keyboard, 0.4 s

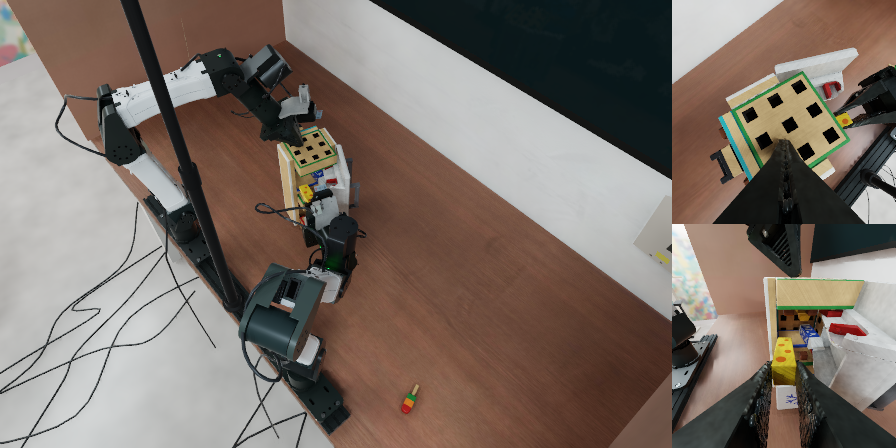R -51 873 685, -37 12 92, 93 -1 37, 21. L -86 783 805, 57 82 -4, -6 0 -100, 0. Camera 1070, 0 81 59, 100 0 0

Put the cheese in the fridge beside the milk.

R> a5 f1 w10 e1 x21
